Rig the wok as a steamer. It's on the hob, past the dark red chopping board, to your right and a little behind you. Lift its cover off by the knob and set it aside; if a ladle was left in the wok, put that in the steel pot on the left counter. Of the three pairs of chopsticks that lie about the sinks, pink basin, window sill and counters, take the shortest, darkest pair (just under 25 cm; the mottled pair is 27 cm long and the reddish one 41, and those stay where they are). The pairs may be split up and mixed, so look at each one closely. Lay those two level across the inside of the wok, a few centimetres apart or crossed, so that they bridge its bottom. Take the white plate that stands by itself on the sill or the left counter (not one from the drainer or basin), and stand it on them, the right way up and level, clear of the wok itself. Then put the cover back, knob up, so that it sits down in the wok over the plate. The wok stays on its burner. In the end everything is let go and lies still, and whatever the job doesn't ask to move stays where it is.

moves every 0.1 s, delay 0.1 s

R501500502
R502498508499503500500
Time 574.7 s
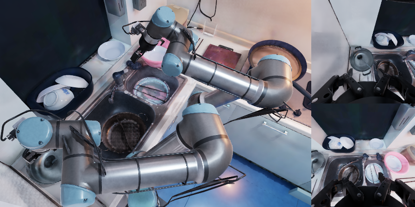C556 R479682441463588528557498582087 L400684324463589526555498583087

R505497517499507499500
R509494529498512499500
R514492542497517499500
R521491555496522498500
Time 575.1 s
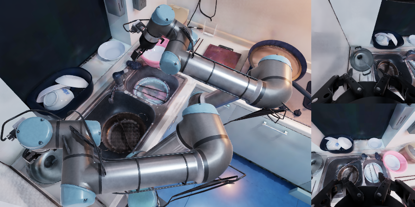C556 R481681445465589529562498578087 L400684324463589526555498583087

R529490568494527498500
R539490581493532498500
R550492592492536498500
R564494602491540498500
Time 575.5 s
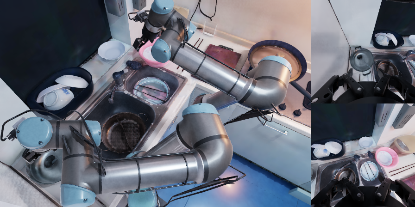C556 R488679462474591532579501562087 L400684324463589526555498583087

R580497609491543499500
R566499585493534499500
R580502588493536500500
R597507591492538501500
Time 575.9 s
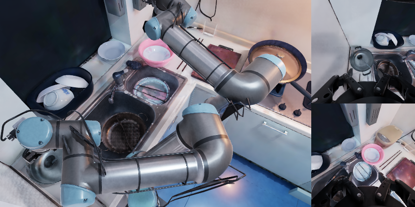C556 R504678486486594532594503533087 L400684324463589526555498583087

R581506572494531501500
R603511577493535502500
R626515578492539502500
R605513561493531502500
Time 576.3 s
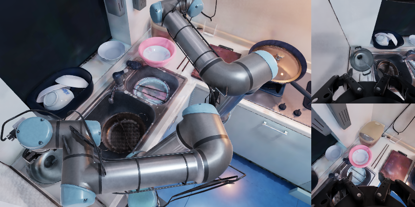C556 R527680506494595529600505505087 L400684324463589526555498583087

R630519562493536502500
R598515543495526502500
R625521543494532503500
R597516530496524502500
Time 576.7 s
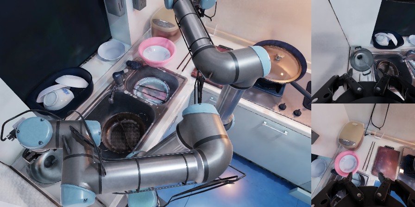C556 R554684520500597525597506477087 L400684324463589526555498583087

R628523529494530503500
R600518520496523503500
R631526516495530504500
R602521509496523503500
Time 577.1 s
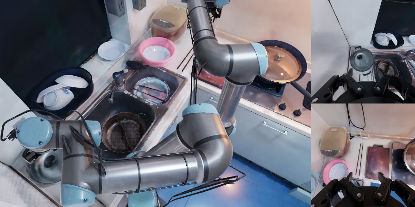C556 R581689526503598520590507456087 L400684324463589526555498583087

R632528502495529504500
R602522499497522503500
R630530490496528504500
R600523490497521503500
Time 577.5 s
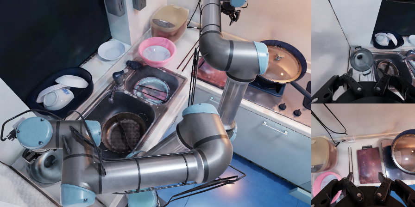C556 R609695527504599516578507438087 L400684324463589526555498583087

R626531479496526504500
R596524481497520503500
R618531469497525504500
R632536456497528505500
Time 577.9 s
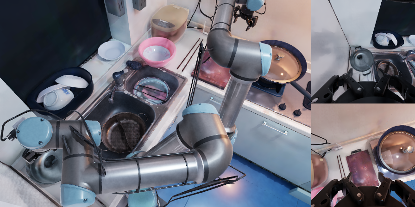C556 R636701523504599512564507424087 L400684324463589526555498583087

R608530462498523504500
R616534451497524504500
R614535445498524504500
R589528455498519503500
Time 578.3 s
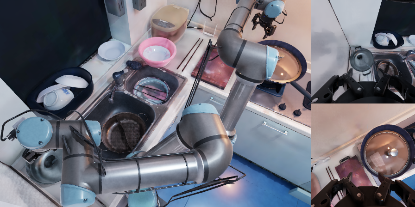C556 R665710513503600509547507412087 L400684324463589526555498583087

R586528451498519504500
R577526451499517503500
R569524454499516503500
R554519462499512502500
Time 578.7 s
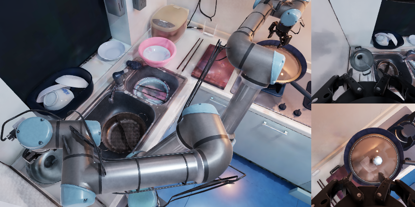C556 R685716502501600508532507406087 L400684324463589526555498583087

R536513474499508502500
R521508485500505501500
R511504492
R506502496
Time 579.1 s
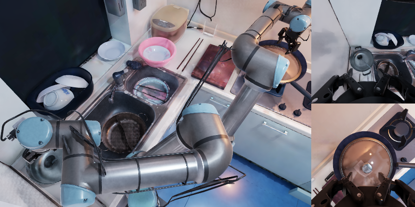C556 R694719496500600507526507404087 L400684324463589526555498583087

R503501499
R502501500
hold
hold
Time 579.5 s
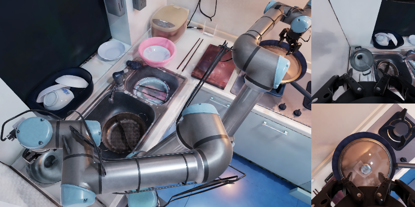C556 R695720495501600507525507403087 L400684324463589526555498583087

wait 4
R501505500
R502511500
R503517500
R504522500
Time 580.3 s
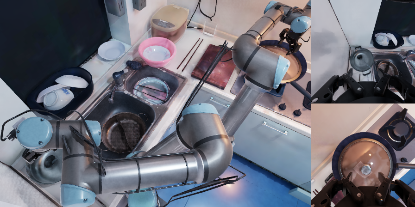C556 R695721496501600508525507403087 L400684324463589526555498583087

R505524499
R505524499
R504523500
R503523500
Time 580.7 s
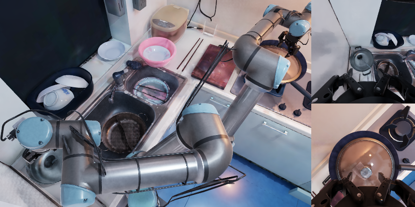C556 R696726496501600508525507403087 L400684324463589526555498583087

R501520500
R501517500
R500513500
R500509499
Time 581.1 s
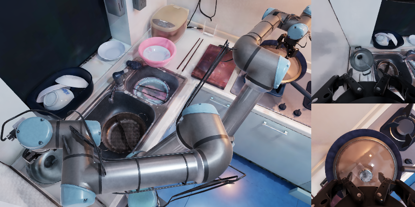C556 R697730496501600508525507403087 L400684324463589526555498583087

R500506499499500500460
R500504499499500500460
R500503499499500500460
R500502499
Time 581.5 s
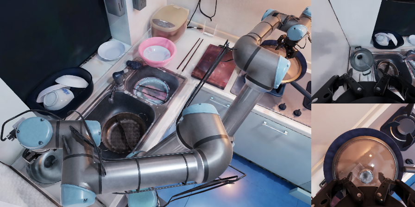C556 R697732496501600507525507403079 L400684324463589526555498583087

R499502500499500500460
R499501500500500500460
R499500501500500500460
R499499500500500501460
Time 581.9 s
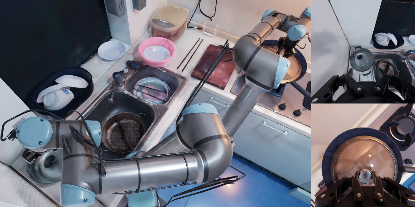C556 R697732495501600506525506403048 L400684324463589526555498583087

R499499500500500501460
R499499500500500500460
hold
hold
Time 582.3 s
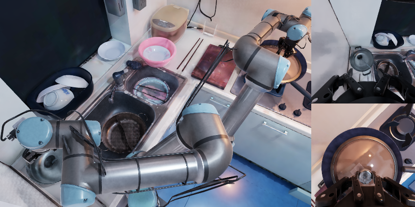C556 R697732495501600506525506403048 L400684324463589526555498583087

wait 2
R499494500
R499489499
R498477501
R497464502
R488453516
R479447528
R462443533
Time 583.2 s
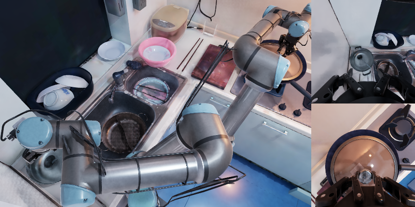C556 R695724497500600506525505403048 L400684324463589526555498583087

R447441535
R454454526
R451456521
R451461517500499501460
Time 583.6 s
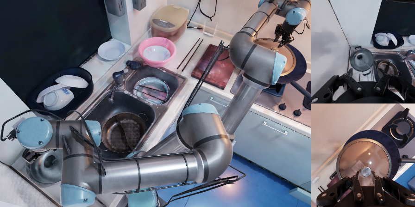C556 R684712505501600506525506403039 L400684324463589526555498583087

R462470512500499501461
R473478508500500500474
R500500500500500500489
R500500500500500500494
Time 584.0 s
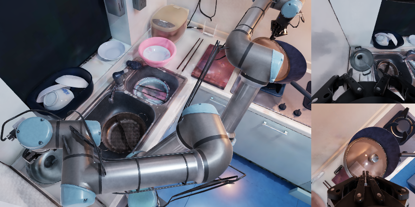C556 R676706507500600505525505403002 L400684324463589526555498583087

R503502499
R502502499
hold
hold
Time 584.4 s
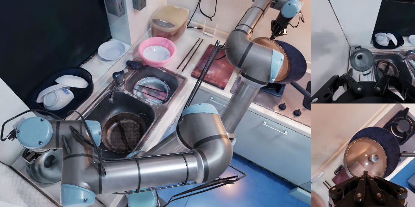C556 R677707507500600505525505403000 L400684324463589526555498583087

hold
R505503497502500502540
R509506495503500504540
R512509493505500505540
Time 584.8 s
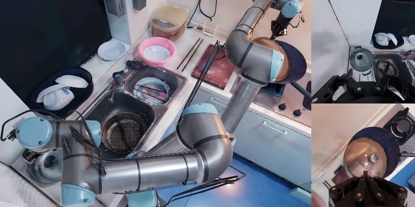C556 R677707507499600506525506403000 L400684324463589526555498583087

R515511492506500506540
R516512491506500507540
R515512491506500506540
R515512491506500507537
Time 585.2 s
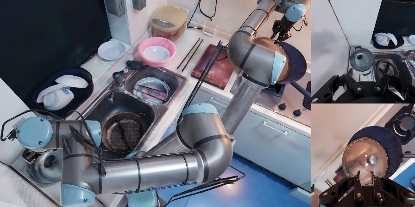C556 R681710505494599511525512404040 L400684324463589526555498583087

R516512491506500507535
R516512490506500507531
R516512491506500507519
R515510491506500506506
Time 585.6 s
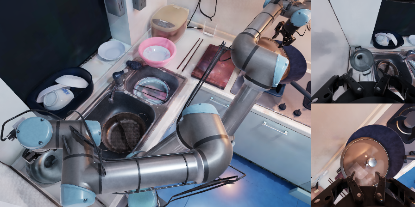C556 R685713502488598515524518405075 L400684324463589526555498583087

R514510492506500506500
R512508493505500505500
R511508494505500504500
R510507495504500504500
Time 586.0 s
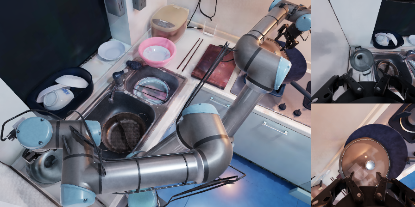C556 R688715500484597520523523405075 L400684324463589526555498583087

R510506496504500504500
R509506496503500504500
R508505496503500503500
R507505496503500503500
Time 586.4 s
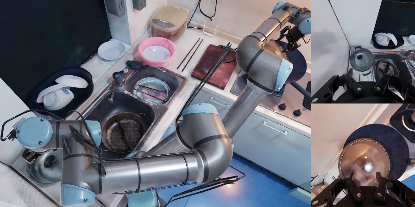C556 R690717499481595523522527406075 L400684324463589526555498583087

R506504496503500502500
R506504497502500502500
R505504498502500502500
R504504498
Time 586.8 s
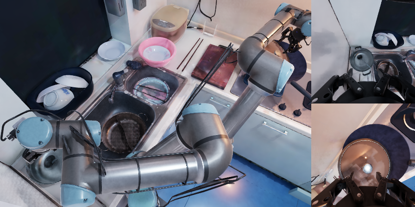C556 R692718498479595525522529407075 L400684324463589526555498583087

R504503498502500502500
R503503498
R503502498
R503502499501500502500
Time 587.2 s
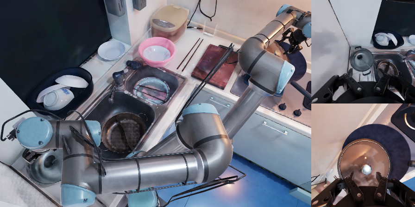C556 R693718497478594526521530407075 L400684324463589526555498583087

R503502499
R503502499501499502500
R503502499
R503502499502500501500
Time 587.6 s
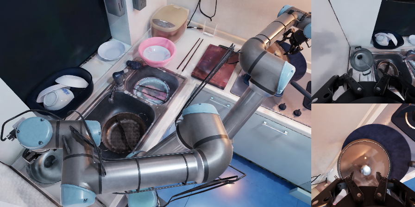C556 R694719497476594526521531407075 L400684324463589526555498583087

R503502499
R503502499502500501500
R502503498
R502502499
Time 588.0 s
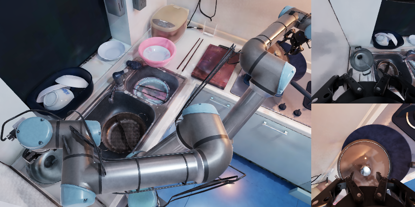C556 R694719497476593528521533408075 L400684324463589526555498583087

R501502499
hold
hold
hold
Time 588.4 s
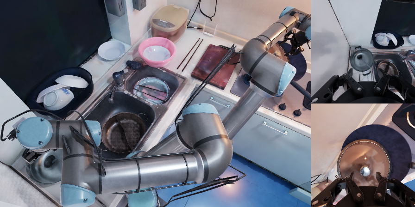C556 R695720496475593528521533408075 L400684324463589526555498583087

hold
R499506502
R497512503
R496518505
R495521506500500501500
R495522507
R495521506
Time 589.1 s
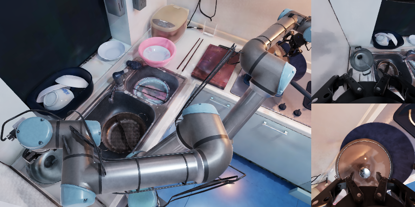C556 R694724497475593528521533408075 L400684324463589526555498583087

R495521506
R494521506
R495518506
R495515505
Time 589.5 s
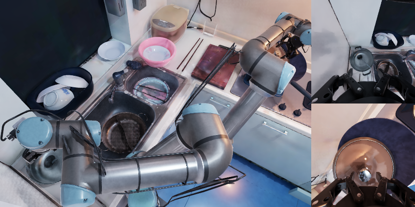C556 R693729499474592528521534408075 L400684324463589526555498583087

R496511504
R497508503
R498505502500500500460
R499503502500500500460
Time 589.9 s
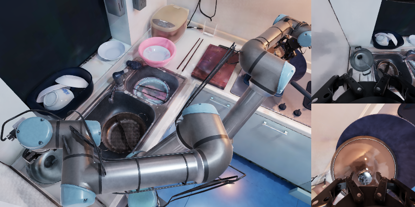C556 R692731499474592528521534408075 L400684324463589526555498583087

R499501501500500500460
hold
R499501501500500501460
R499500501500500500460
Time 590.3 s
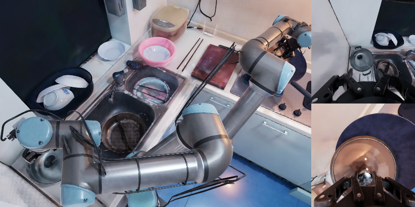C556 R692731500474592528521534408048 L400684324463589526555498583087

R499501500499500500460
R499501500499500500460
R499501500499500500460
hold
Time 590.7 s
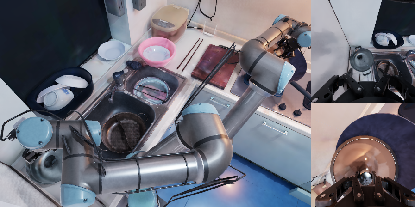C556 R692731500474593528521533408048 L400684324463589526555498583087

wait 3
R500496499
R502492498
R501481496
R501471495
R488460499
R475452504
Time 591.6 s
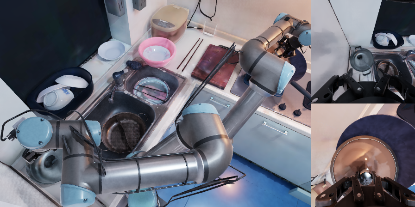C556 R692728499474593527520533408048 L400684324463589526555498583087

R458446511
R445445517
R440449518
R440453519
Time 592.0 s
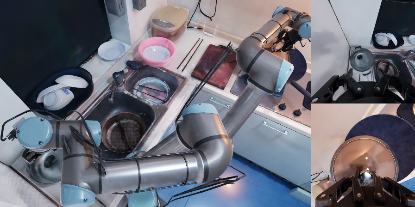C556 R682716501474593527521533408048 L400684324463589526555498583087

R455465514
R470475509
R483485505
R491491502
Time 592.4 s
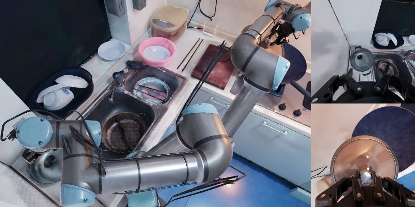C556 R672709505474593527521533408048 L400684324463589526555498583087

R495494501
R497495500
R498495500
R499496500
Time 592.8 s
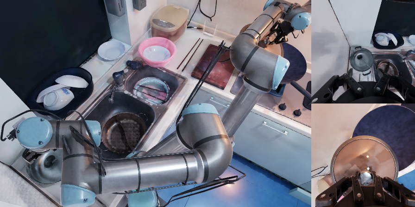C556 R671708505474593527521533408048 L400684324463589526555498583087

R499496500
R491499505499500500490
R468503516495500498490
R435509530489499495490
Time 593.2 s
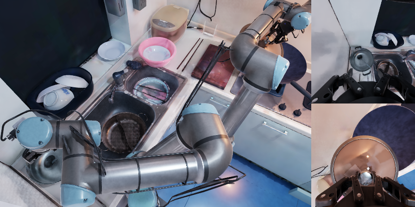C556 R670708505474593527521532408048 L400684324463589526555498583087

R401515542483499491490
R373519547480499487490
R395515537484500488490
R387514533485500485490
